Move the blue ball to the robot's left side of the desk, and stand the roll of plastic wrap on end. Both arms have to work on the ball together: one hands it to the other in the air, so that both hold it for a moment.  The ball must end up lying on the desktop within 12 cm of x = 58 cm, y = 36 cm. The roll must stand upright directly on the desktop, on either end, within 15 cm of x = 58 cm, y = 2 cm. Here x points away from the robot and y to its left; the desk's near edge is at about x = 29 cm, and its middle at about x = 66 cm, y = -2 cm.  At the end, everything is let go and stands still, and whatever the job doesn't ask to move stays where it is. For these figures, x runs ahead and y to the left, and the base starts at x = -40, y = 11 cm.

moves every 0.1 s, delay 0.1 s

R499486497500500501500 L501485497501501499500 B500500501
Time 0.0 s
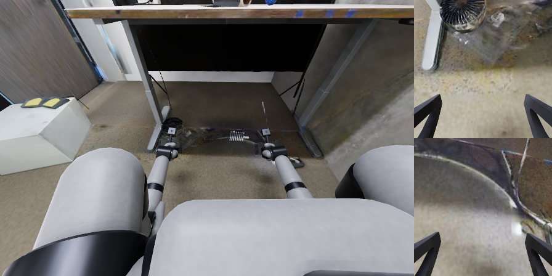C546 R588658382517567573598478498089e573604265 L446655385491565576598519496089e453604265

R499471496500500502500 L499470495501502498500
R499454494500500504500 L498454491501503498500
R500447491499500504500 L496448488501504497500
R499443490499500504500 L499445487502504497500
R497444489499500505500 L499445487502504497500
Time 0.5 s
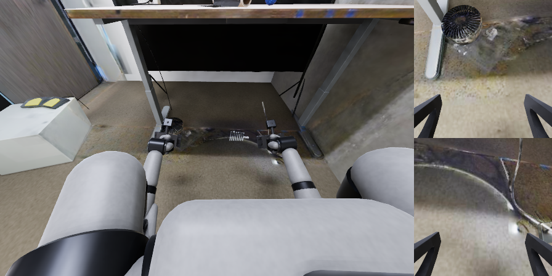C546 R586638379514568572598482498089e576604262 L448634382498562579599514492089e449604261

R497444489499500506500 L501445486501505496500
R498443491499499505500 L500444487501504497500
R497440493500499505500 L500443488502504497500
R497436495501500504500 L502443489502505496500
R496437494500500504500 L501438492503505497500
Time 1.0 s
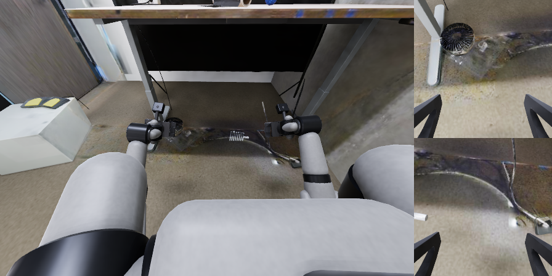C546 R586612372508571570599490498089e579601265 L448607375508559580599506486089e444602260

R494437495501499505500 L503437493503506498500
R504436496504498502500 L503437493504506498500
R506460497501500500500 L501461495502504499500
R503480498497502499500 L500481499e490468489
R498468497500499501500 L502471496500503499500e487464492
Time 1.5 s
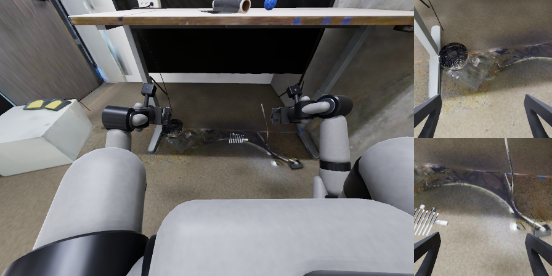C546 R584595370503570572600496500089e585596271 L449588372517553583598503478089e440599263

R500472496498501502500 L499477495
R502460497502499501500 L499457496502503500500
R500471497499501501500 L500468498502503500500
R499481498497502501500 L499482499
R500470497499500501500 L502472496500503499500e488464491
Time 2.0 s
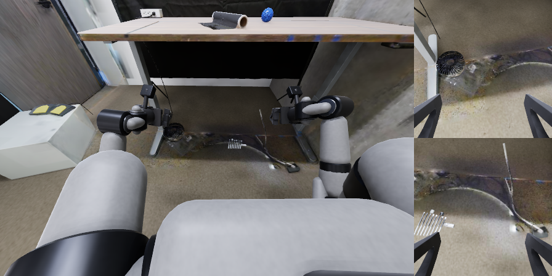C546 R583595369501569572600498501089e584596270 L450588371521551583597502474089e437598259

R502474496497502501500 L501476496499503499500e487463490
R504459497502500500500 L498456498503504501500
R502468498500501500500 L498469499502503501500
R501479498497502500500 L499483499
R503470498499501500500 L503473497500504500500
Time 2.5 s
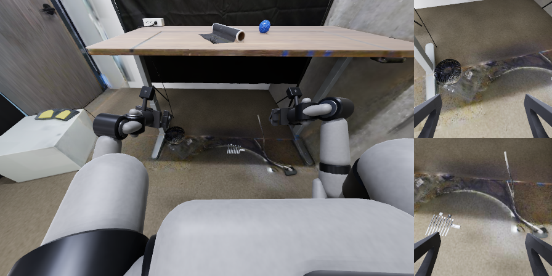C546 R583595369499570572600499502089e584597269 L451589370526548584595501470089e433596256

R503474497497502500500 L501475497500504499500
R504459498502500500500 L501456499503505500500
R502468498500501500500 L502468499502504500500e488460494
R501480498497502500500 L499483499e489462489
R501470499499500500500 L500473498500503501500
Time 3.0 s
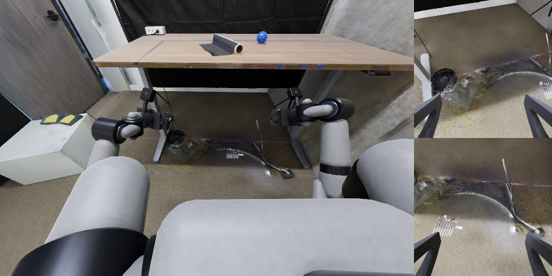C546 R583596368499570572600500502089e584597269 L453589369533545583593501463089e430595252

R503474498497502500500 L499477497499503500500
R504460499502500499500 L501457500503506500500
R503467499498503499500 L502468500502505500500
R503457500502500500500 L501458500503505501500
R502469500499501500500 L502473499501504500500e490460494
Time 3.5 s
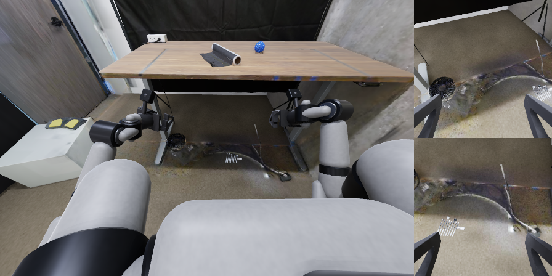C546 R583596368498570571600500502089e583598268 L454588368539542582590501457089e428594249

R502481499496503499500 L499483500e492462491
R503468500500501499500 L499474499500504501500
R502470499498502500500 L501477498500504501500
R503458500501500500500 L502456500503506501500
R501468500499500500500 L500469500502504500500
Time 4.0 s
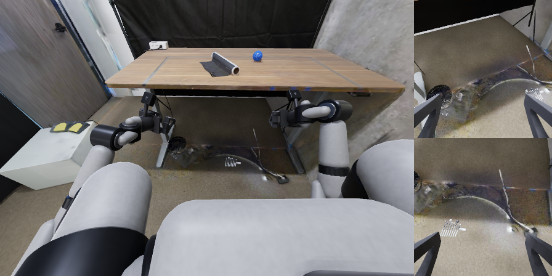C546 R583597368499570571600501501089e583598268 L456589368545539580587502451089e425591247

R503480499497503499500 L498483500
R504468500500501499500 L501472500501504500500e493461497
R502471499498502500500 L502477498500504500500e492460497
R503459501501499500500 L502457501503506501500
R500468500497501500500 L500470501501504501500
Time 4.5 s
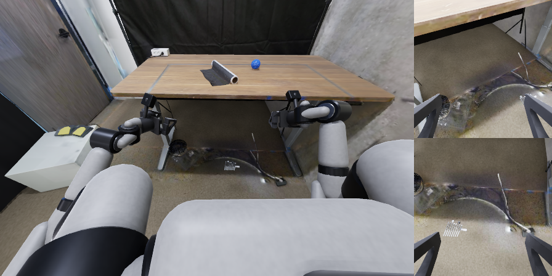C546 R583598368499571571600500501089e583598268 L457590367550535579584502445089e423590245

R504459502501500500500 L503458502503506500500
R504469502499502499500 L502470502502505500500
R502478501496503499500 L500483501
R504469502499501499500 L501471502501504501500
R503470501499501500500 L503473500500504501500
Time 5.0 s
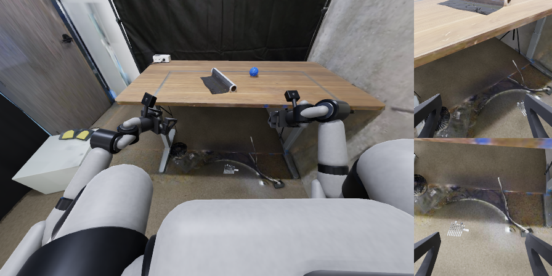C546 R582598368499572570600500502089e583597269 L458590368556532577580504440089e422589245

R502480500496503500500 L501482501
R504468504498500500500 L503470503502505500500
R502471502496502500500 L503473502501505500500e495462502
R505456506501499499500 L505459503503506500500e492458506
R505468504499501499500 L503470502501504500500
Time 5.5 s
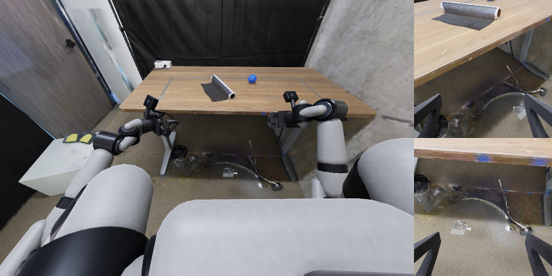C546 R582600369498573568600501502089e584597270 L460591368561529573575505435089e421588246

R502478502495503499500 L501480502
R503471504498501499500 L504473503501505500500
R502473503497501500500 L503477502501504500500
R502480501496503500500 L500483502
R504471504498501500500 L503472503501504500500
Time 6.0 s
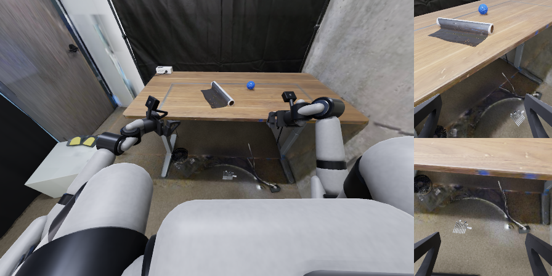C546 R583602371498575566600501502089e584596272 L463592370566526571572507431089e420587247

R501472502496502500500 L502474502501504500500
R501471503496502499500 L503472503502504500500
R502473504497501499500 L503475503501504500500
R503478502496503499500 L502482502501503500500
R503484501498503499500 L500486502
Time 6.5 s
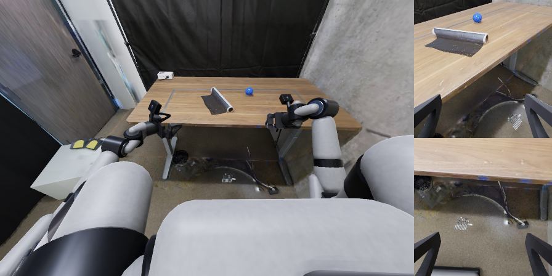C546 R583606372499578563600501501089e584596273 L464596370570523567568507427089e421588248

R501492500 L499494500
R502496500
R503498500
R503498500
R502499500
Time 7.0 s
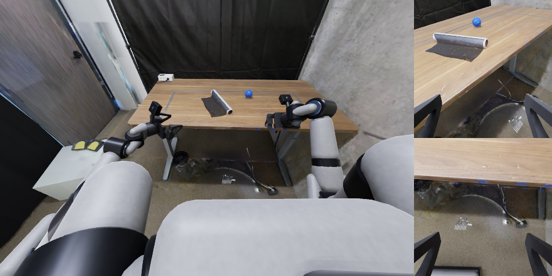C546 R583606372500578562600501500089e583595273 L464597370571523567567508426089e421587248

hold
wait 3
B505501500
B510502500
B515504500
B518505500
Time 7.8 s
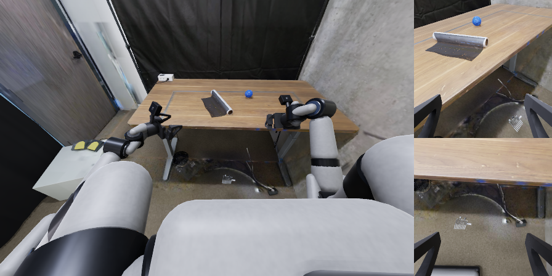C546 R583607372500579562600500499089e582596274 L464598370571523567567508426089e421587249

B519506500
B519506500
B519506500
B519506500
B519506500
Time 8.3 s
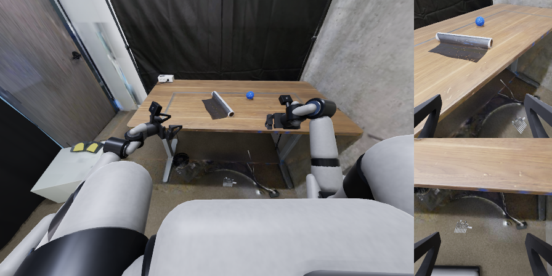C546 R583607372500579562600500499089e582596273 L464598370571523567567508426089e421587248

B519505500
B519505500
B519505500
B519506500
B519506500
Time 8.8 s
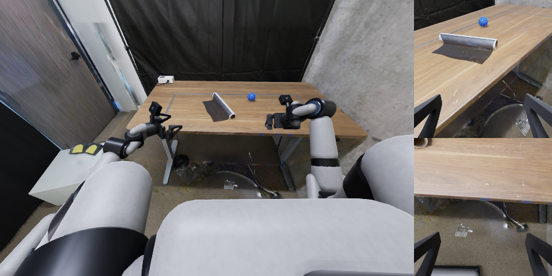C546 R583607372500579562600500499089e582596273 L464598370571523567567508426089e421587248

B519506500
B519506500
B519506500
B519506500
B519506500
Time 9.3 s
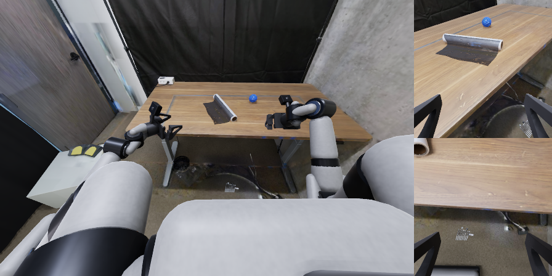C546 R583607372500579562600500499089e582596273 L464598370571523567567508426089e421587248

B519506500
B519506500
B519506500
B519506500
B519506500
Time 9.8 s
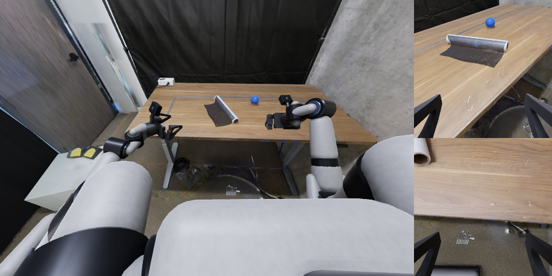C546 R583607372500579562600500499089e582596273 L464598370571523567567508426089e421587248

B519506500
B519505500
B519505500
B519505500
B519506500
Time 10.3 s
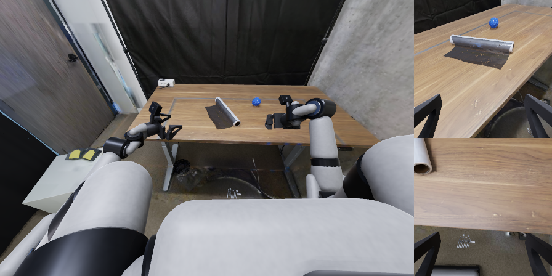C546 R583607372500579562600500499089e582596273 L464598370571523567567508426089e421587248

B519506500
B519506500
B519506500
B519506500
B519506500
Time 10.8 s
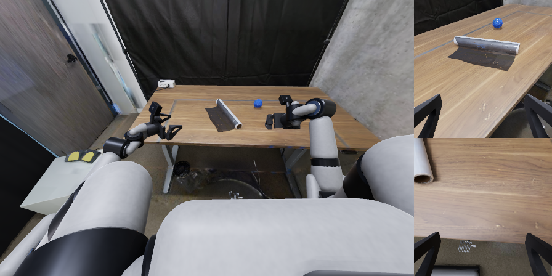C546 R583607372500579562600500499089e582596273 L464598370571523567567508426089e421587248

B519506500
B520506500
B520506500
B520506500
B519506500
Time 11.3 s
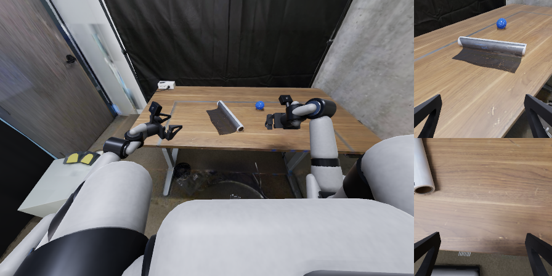C546 R583607372500579562600500499089e582596273 L464598370571523567567508426089e421587248

B519506500
B519505500
B519505500
B519506500
B519506500
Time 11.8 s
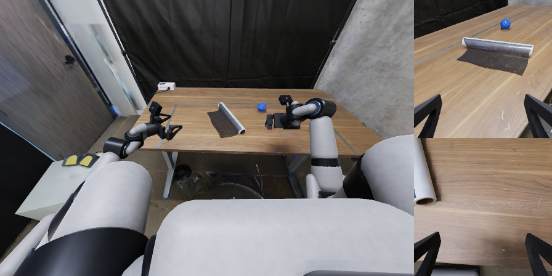C546 R583607372500579562600500499089e582596273 L464598370571523567567508426089e421587248

B519506500
B519506500
B519506500
B519506500
B519506500
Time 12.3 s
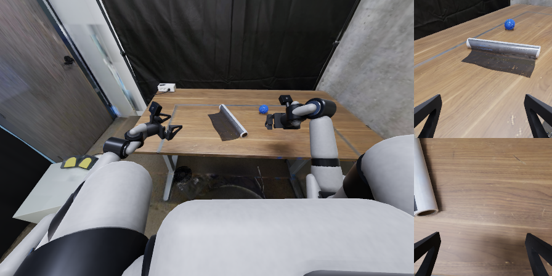C546 R583607372500579562600500499089e582596273 L464598370571523567567508426089e421587248

B519506500
B519506500
B519505500
B519505500
B519505500
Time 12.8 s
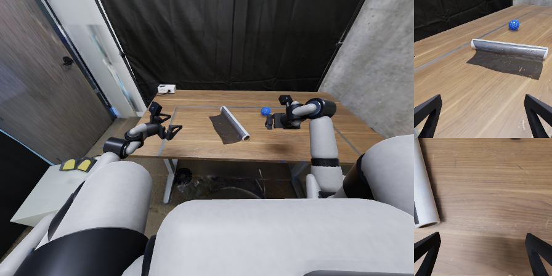C546 R583607372500579562600500499089e582596273 L464598370571523567567508426089e421587248

B519506500
B519506500
B519506500
B519506500
B519506500
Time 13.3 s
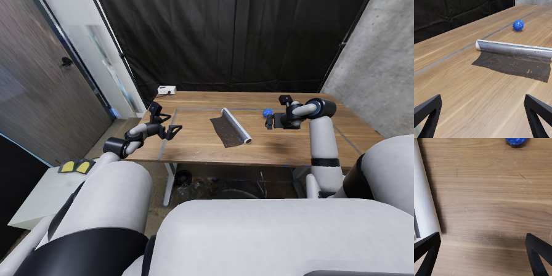C546 R583607372500579562600500499089e582596273 L464598370571523567567508426089e421587248

B519506500
B519506500
B519506500
B519506500
B519506500
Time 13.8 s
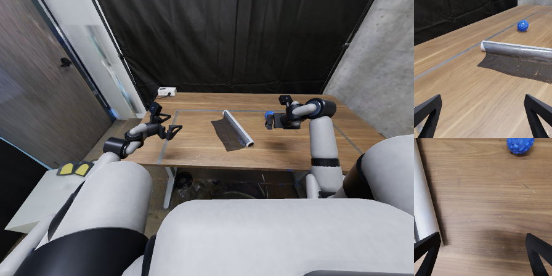C546 R583607372500579562600500499089e582596273 L464598370571523567567508426089e421587248

B520506500
B519506500
B519505500
B519505500
B519505500
